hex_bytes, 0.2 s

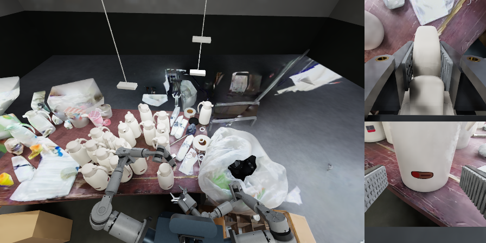R -20 1158 350, -59 38 71, 77 0 64, 78. L -46 1013 496, 18 97 16, 64 1 -77, 23. Camera 1271, 2 73 69, 100 -3 0

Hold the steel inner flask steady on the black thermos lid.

80080080080080080000B8127F67E680A81B7F65E0
